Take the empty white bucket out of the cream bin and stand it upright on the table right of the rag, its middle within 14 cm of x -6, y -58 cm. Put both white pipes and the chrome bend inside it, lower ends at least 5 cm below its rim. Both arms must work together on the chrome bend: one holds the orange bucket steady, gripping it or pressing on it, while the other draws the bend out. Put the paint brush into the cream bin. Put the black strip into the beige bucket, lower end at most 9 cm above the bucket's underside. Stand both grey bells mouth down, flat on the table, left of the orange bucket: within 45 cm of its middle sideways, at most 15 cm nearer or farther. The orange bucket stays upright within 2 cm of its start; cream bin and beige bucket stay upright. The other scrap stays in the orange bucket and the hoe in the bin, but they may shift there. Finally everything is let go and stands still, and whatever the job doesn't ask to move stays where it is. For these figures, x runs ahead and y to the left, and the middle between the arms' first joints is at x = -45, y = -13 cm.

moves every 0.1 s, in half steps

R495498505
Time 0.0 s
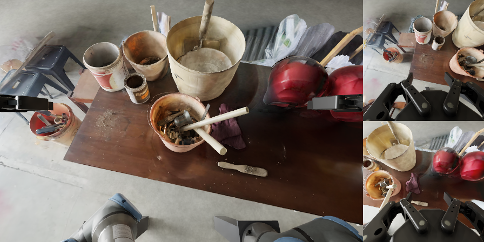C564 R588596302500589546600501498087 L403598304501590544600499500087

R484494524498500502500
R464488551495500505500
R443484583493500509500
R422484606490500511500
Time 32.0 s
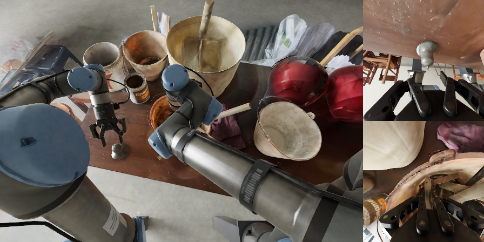C564 R497672338506598517553512416017 L424677301515562423598501520066

hold
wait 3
R502490500
R502480498
R503472496
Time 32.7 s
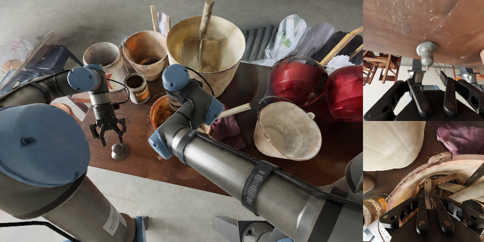C564 R497671338506598518553512416017 L424677301515562423598501520066

R503470494
R503472492
R505472491
R505472491
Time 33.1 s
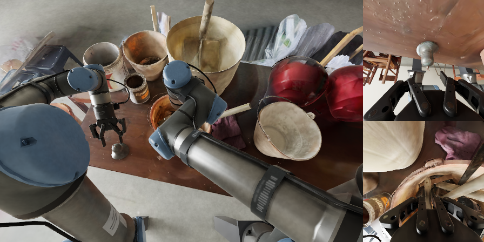C564 R498666337506598518553512416017 L424677301515562423598501520066

R505472491
R506474489
R506474489
R503482492
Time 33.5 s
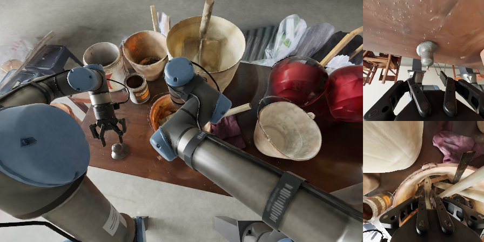C564 R500662335506598518553512416017 L424677301515562423598501520066

R501492496
hold
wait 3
R498480502
R495434505
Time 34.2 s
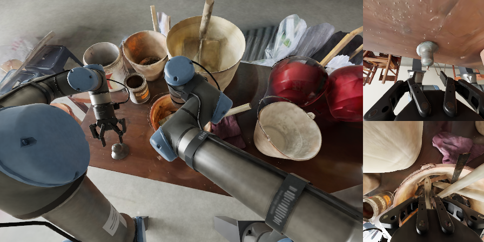C564 R499659335506598518553512416017 L424677301515562423598501520066

R493376509
R497338504
R505342497
R509384495
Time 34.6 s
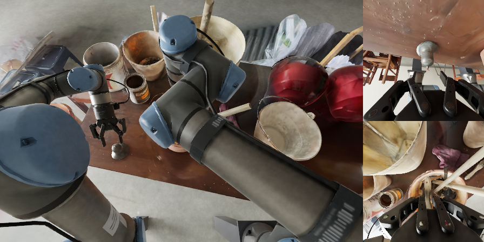C564 R499633335506598518553512416017 L424677301515562423598501520066

R505444497
R502486500
hold
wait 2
R500496512500506502490
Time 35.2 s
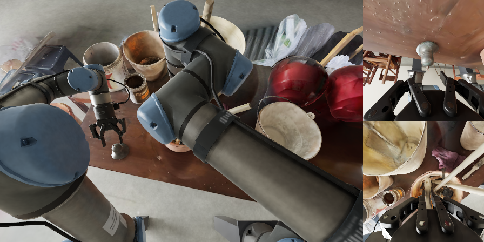C564 R500629335506598518552513416017 L424677301515562423598501520066

R498486542499522508490
R499474587497544518490
R505466630494562525490
R519462660494574529490
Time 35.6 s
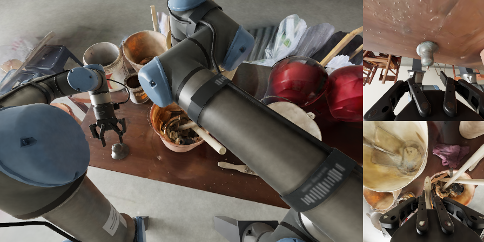C564 R500624352499599516525515404017 L424677301515562423598501520066

R533464675493580531490
R550470671494580529490
R560478656494570527490
R558484626495556523490
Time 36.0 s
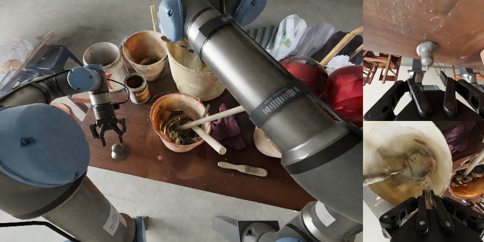C564 R509618381488598515476512404017 L424677301515562423598501520066

R543492581496536516490
R519498535497518508490
R505502509
hold
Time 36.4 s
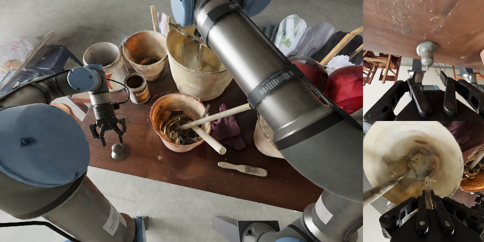C564 R513617389484598515464509407017 L424677301515562423598501520066

hold
hold
R505534505492504497490
R520614515477514495490
R543716521455530489490
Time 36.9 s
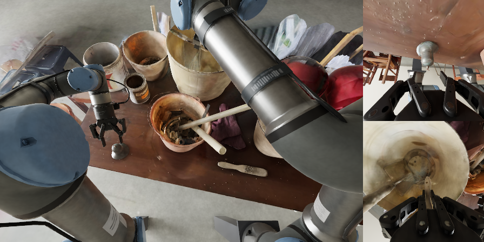C564 R515629390487599507459501409017 L424677301515562423598501520066

R565790514437542487490
R548700503457530490490
R552692489457530490490
R552680477461528488490
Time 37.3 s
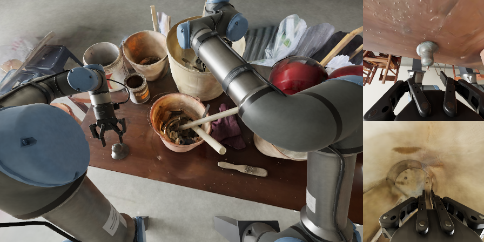C564 R525670390493598479440479423017 L424677301515562423598501520066

R554684476459530488490
R524584485481514493490
R507518497494504499490
hold
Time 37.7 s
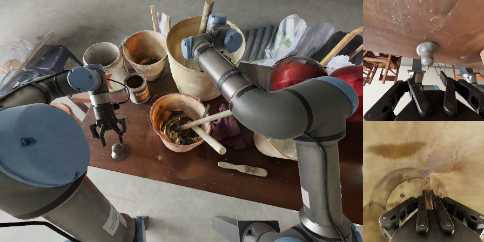C564 R530687388494594467432472432017 L424677301515562423598501520066

hold
hold
R500508500
R500514500
R500520500
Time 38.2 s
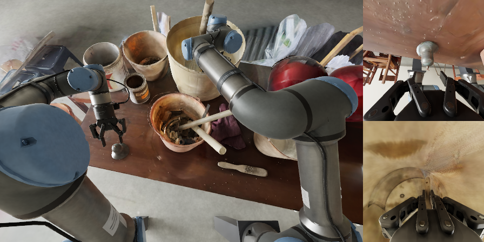C564 R530688388494594467433472432017 L424677301515562423598501520066

R500520500
R500518500
R500516500
R500510500500500500521
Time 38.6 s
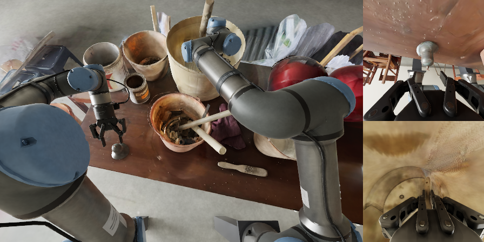C564 R530691388494594467433472432017 L424677301515562423598501520066

R500506498500500500521
R500502498500500500521
R500500498500500500513
hold
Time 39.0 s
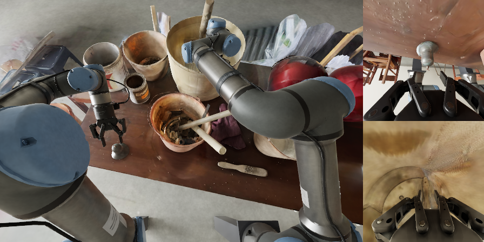C564 R530692388494594467433472432038 L424677301515562423598501520066

hold
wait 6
R501490504
R501478508
R502468512
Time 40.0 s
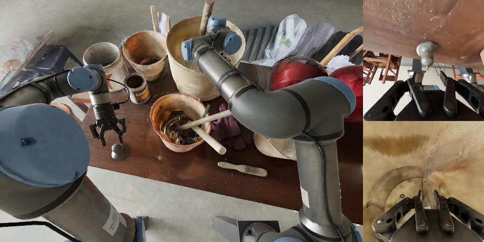C564 R530688388494594467433472432038 L424677301515562423598501520066

R502470512
R504474511
R504476511
R503486507
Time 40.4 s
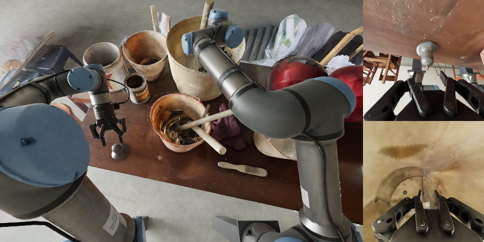C564 R530683390494594467433472432038 L424677301515562423598501520066

R501496504
R502506500
R502506500
R502506500
R502506500
hold
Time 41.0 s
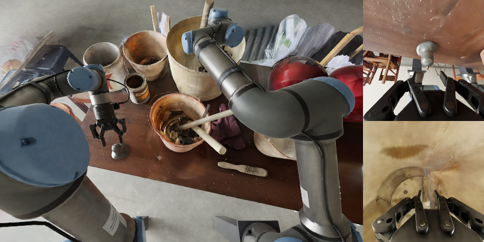C564 R530683391494594467433472432038 L424677301515562423598501520066

hold
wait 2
R496482497504498501500
R487434492512494500500
R475368478524488501500
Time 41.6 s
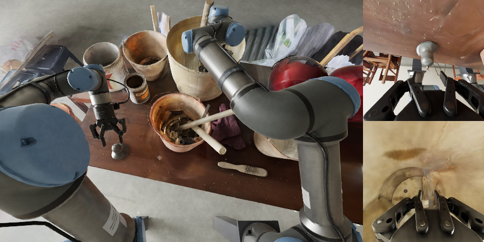C564 R529677390495595471434475429038 L424677301515562423598501520066

R467312463534484503500
R470286445540482504500
R474284431542482504500
R483306425538484506500
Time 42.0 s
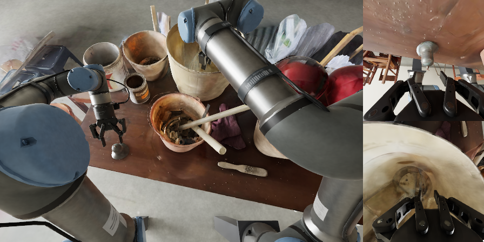C564 R524640380495600494443492419038 L424677301515562423598501520066

R490346430532488505500
R497402451522492503500
R498456475510496501500
R499488494
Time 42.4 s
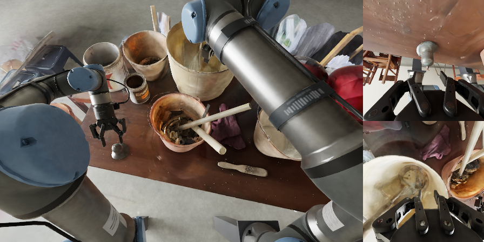C564 R524624372493600506447501415038 L424677301515562423598501520066

R496498497
hold
hold
R502496484500496500500
R514492447500484498500
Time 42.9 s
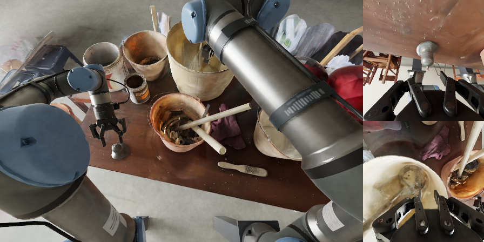C564 R524624371493600505448501415038 L424677301515562423598501520066

R531486395499470494500
R548486349499456492500
R561494321497450492500
R570508314497446492500
